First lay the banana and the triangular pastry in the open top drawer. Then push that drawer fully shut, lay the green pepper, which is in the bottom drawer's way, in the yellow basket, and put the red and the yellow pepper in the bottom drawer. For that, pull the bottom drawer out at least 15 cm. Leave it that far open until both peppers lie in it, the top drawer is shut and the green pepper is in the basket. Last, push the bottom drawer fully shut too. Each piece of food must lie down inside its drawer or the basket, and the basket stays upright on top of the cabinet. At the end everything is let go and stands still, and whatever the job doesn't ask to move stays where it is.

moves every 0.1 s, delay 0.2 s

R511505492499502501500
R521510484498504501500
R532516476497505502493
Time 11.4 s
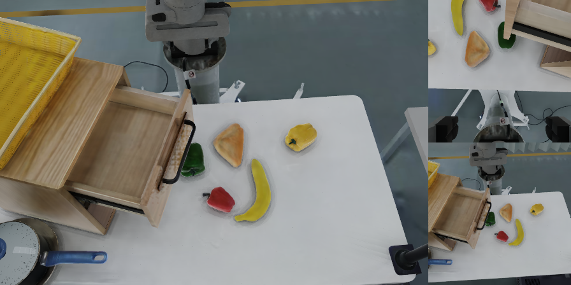C561 R481672413499600502400499491079e471589527

R539520471498506502493
R542523469498507501500
R534519474500506500506
R533519473500506500500
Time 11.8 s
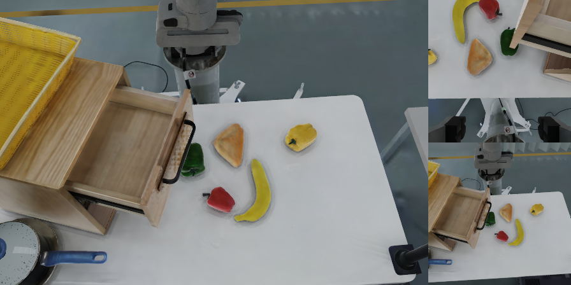C561 R488675407497600498400497494067e473587521

R533519471499507500500
R537520468498507500500
R532518474499506500500
R532520472499505500500
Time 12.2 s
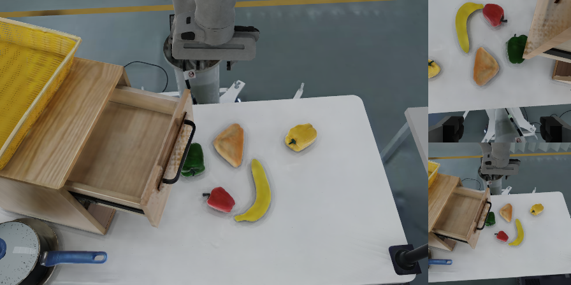C561 R497680400495600496400495500069e475583511

R531521469499505500500
R533522465498505501500
R525519472499504501500
R523521469499504501500
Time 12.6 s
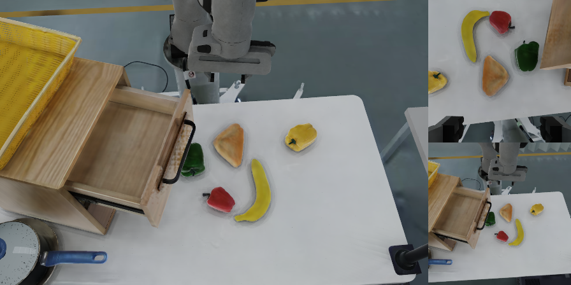C561 R506684393495600494400495504069e478582500

R522522466498504501500
R524524461498503501500
R520521469
R519523466499502500500
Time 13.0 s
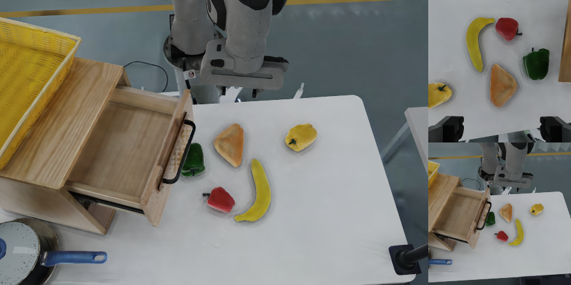C561 R513689386494600492400495507069e480582488

R518524462498503499500
R519526457498503499500
R516523464
R517526462499502499500
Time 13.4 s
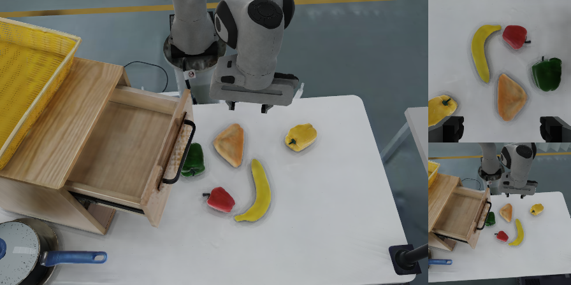C561 R519694377494599490400495509069e482583476

R517527460498502499500
R518529456497502499500
R515526463
R515528463498501498500
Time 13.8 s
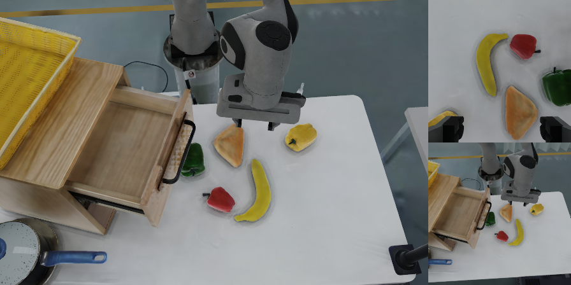C561 R523699369495599489401496510069e483586466

R514530461498501498500
R515532457497501499500
R512528463497501499500
R511530466
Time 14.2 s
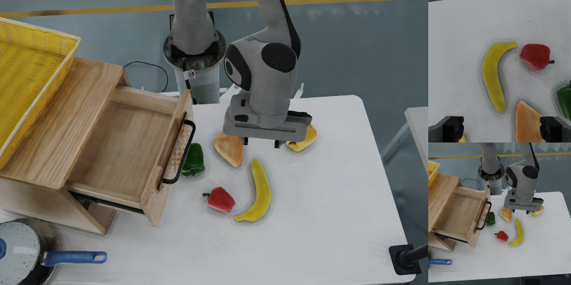C561 R527706358497599487401498510069e485592454

R510530471
R509529473498501500500
R508526476
R507523479497501500500
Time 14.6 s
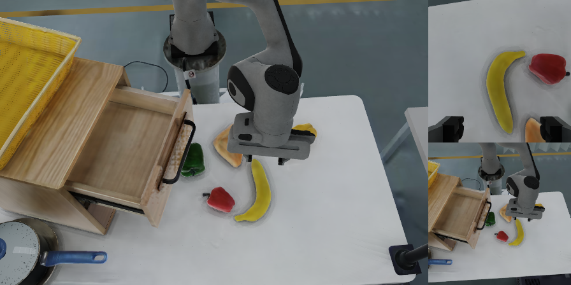C561 R530713350498599486401499510069e487598445

R506519482
R504517486
R503515489
R503515491
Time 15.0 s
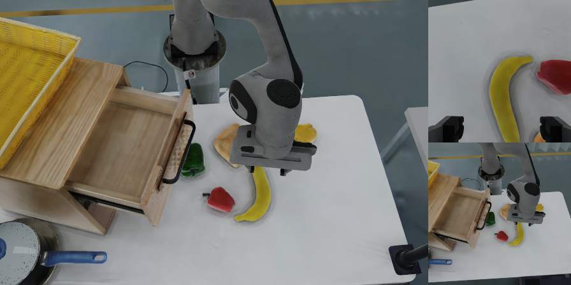C561 R531718345498599485401500510069e488603440

R502515491
R502515492
R502513492
R502511493
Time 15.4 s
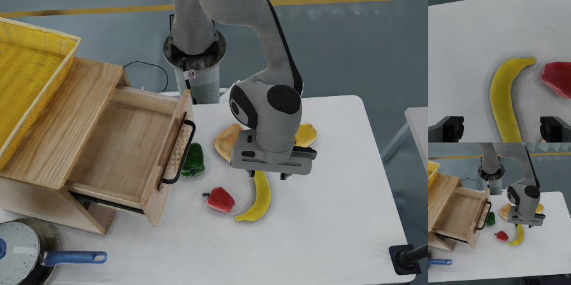C561 R532721344498599484401500510069e489605437

R502508494
R501506495
R501506496
R501505496
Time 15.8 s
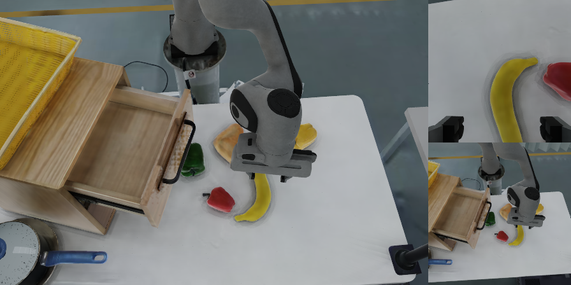C561 R532723343498599484401500510069e489606436

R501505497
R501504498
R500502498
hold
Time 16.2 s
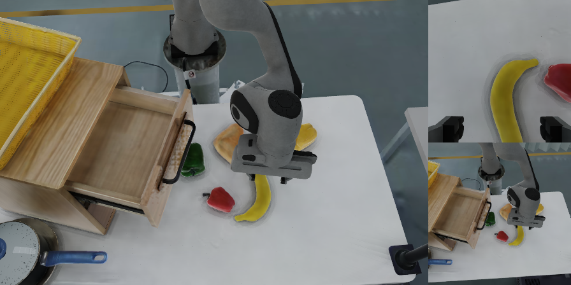C561 R532724342498599483401500511069e490607436

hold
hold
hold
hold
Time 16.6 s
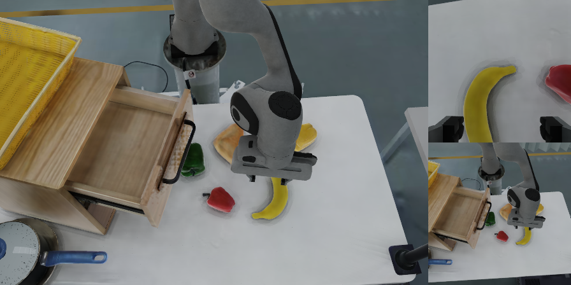C561 R532724342498599483401500511069e490607435

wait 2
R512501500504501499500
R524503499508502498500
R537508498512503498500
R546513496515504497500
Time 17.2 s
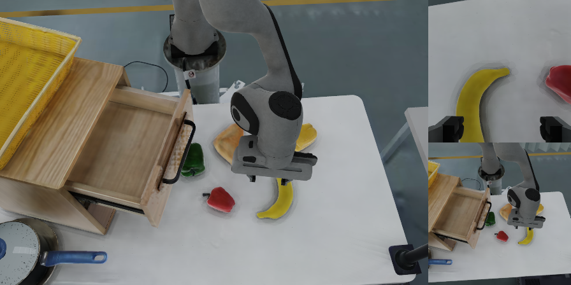C561 R533724341498599483401500511069e490608435

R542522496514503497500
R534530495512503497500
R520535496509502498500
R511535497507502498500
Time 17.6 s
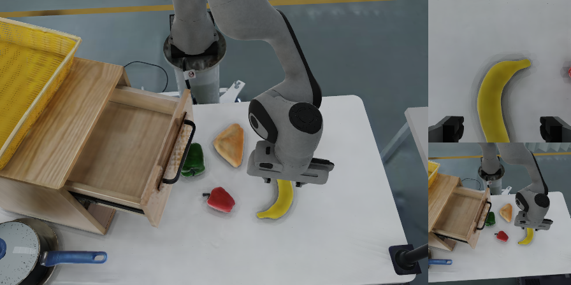C561 R544727341499600493401499513069e494613431

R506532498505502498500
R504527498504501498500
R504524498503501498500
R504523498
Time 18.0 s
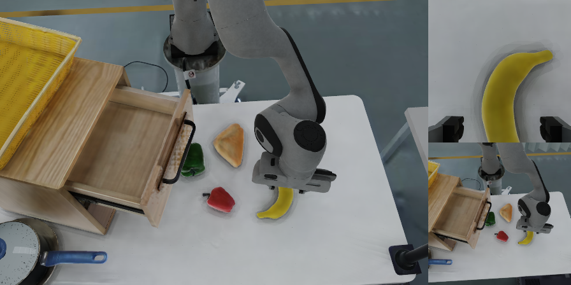C561 R547737341499600499401499514069e496621426

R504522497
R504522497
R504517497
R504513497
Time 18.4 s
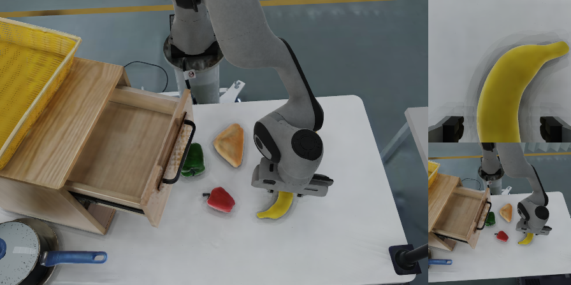C561 R547743341499600500401499515069e497625424

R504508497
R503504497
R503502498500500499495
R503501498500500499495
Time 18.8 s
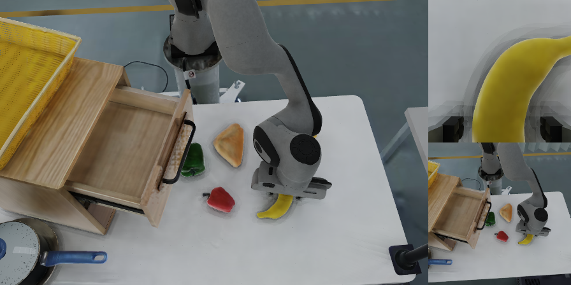C561 R547748341499600501401499515069e497628423

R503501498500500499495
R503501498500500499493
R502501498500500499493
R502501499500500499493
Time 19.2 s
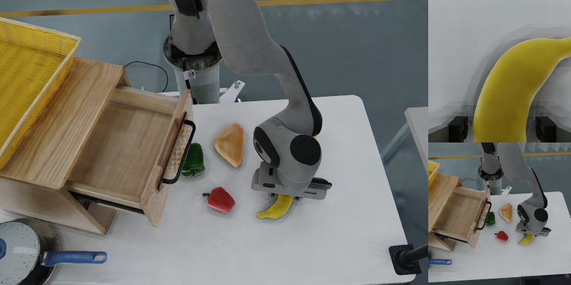C561 R547748341499600500401499515060e498629422

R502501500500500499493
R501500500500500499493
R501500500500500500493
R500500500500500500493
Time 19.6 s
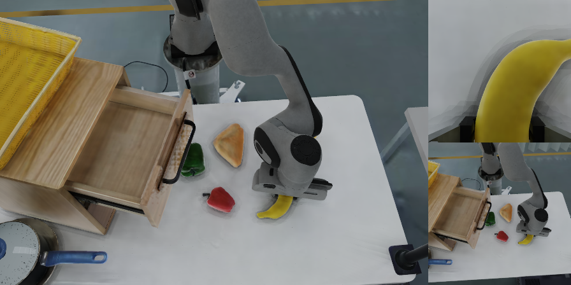C561 R548749341500600500401500515044e498629422

R500500500500500500495
R500500501500500500493
R500500501500500500495
R500500501500500500495
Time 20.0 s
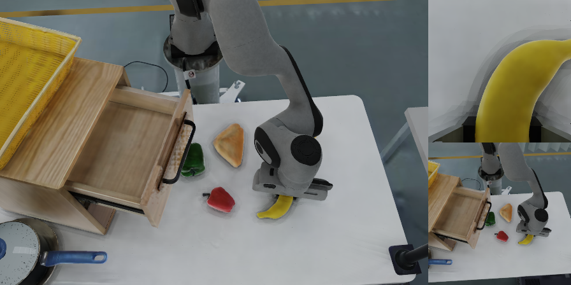C561 R548749340500600500401500516040e498629422

R500487501500500500506
R499473501
R499457501
R498443502
R497452506
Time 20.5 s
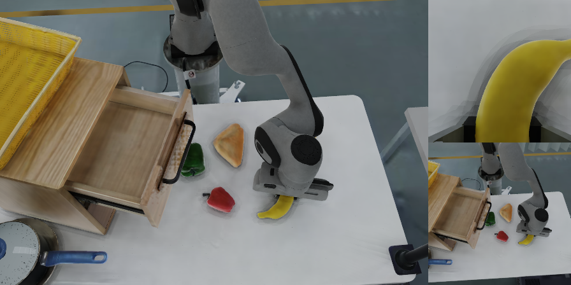C561 R548748340500600500401500516039e498629423

R496465510503499501500
R496481514504499501500
R495492515504499501500
R495496514504499501500
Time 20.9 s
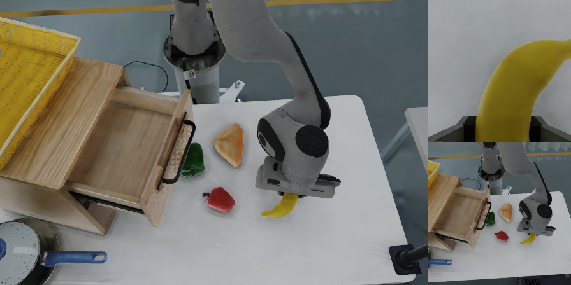C561 R549736337501600497401502516039e497623425

R495495513503499501500
R496493510
R496492507
R496493503
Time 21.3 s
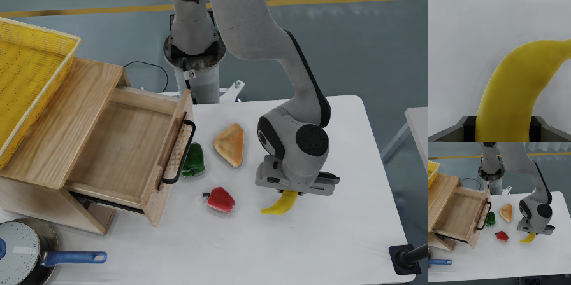C561 R549736339501600499401501515039e497622426

R497496501
hold
R500503499
R501503499
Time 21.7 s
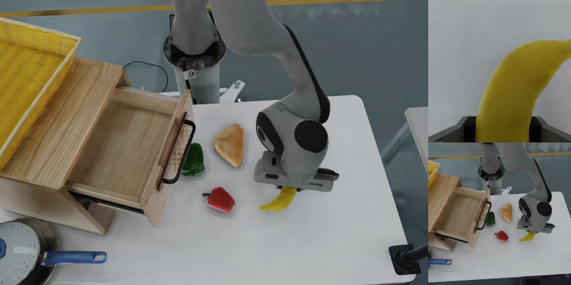C561 R547733341500600500401500515039e496619427

R502503498
R502502498
R502502497
R501502497
R501502497
R501502497
R494490499500498500500
R487477501500495500500
R476456504500491499500
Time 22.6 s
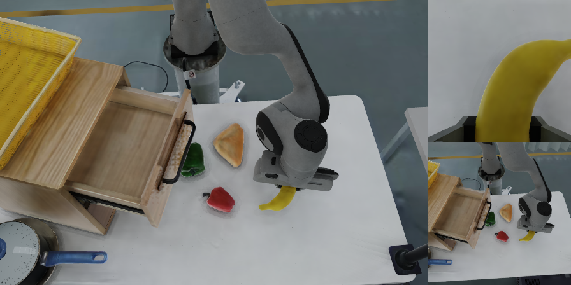C561 R547733341500600501401500515039e495619427

R466438509500488499500
R459425516500487499500
R456420522501486499500
R468441523502490499500
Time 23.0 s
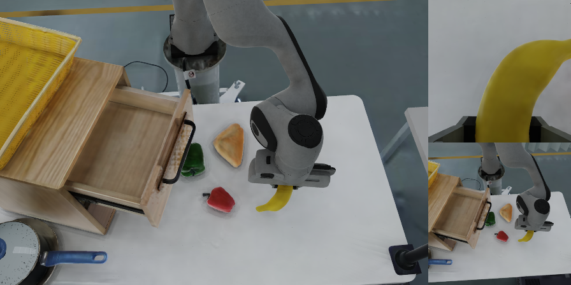C561 R544726339501600500400501507039e493616429

R468444525502490499500
R468444525502489499500
R463438525502487498500
R459431524501486497500
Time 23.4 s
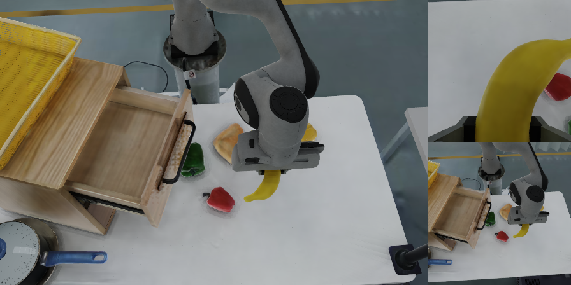C561 R532704341502600499400502494039e485602440

R456427525500485496500
R455427526500485496500
R452431526499484495500
R451435526499483494500
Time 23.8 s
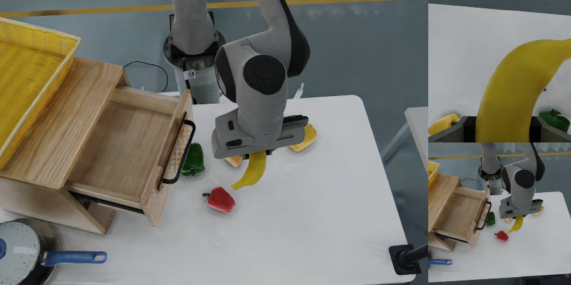C561 R522688343504600500402504481039e481595449

R446443527496481492500
R443450527494480491500
R444464526492481490500
R448475525491482489500
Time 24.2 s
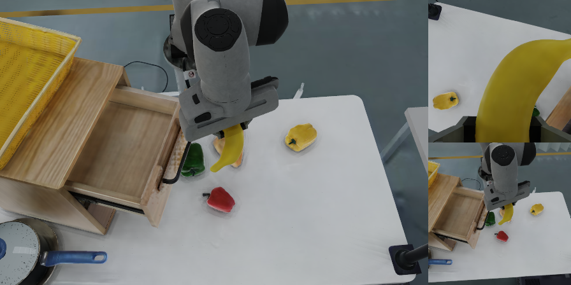C561 R505665348510599498408509461039e477587463

R459486522492485490500
R462494521490485490500
R462499519488485489500
R471501516489489490500
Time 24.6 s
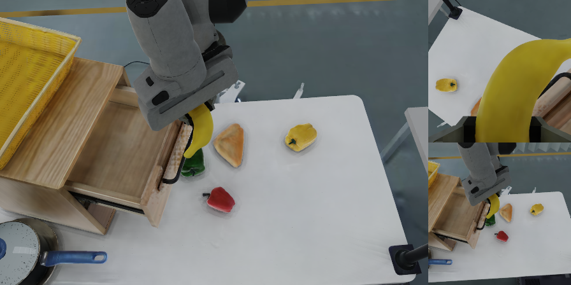C561 R489657352521598494418514444039e476584473

R468506515487489490500
R466510514485488489500
R473510512487490491500
R470515513487490493500
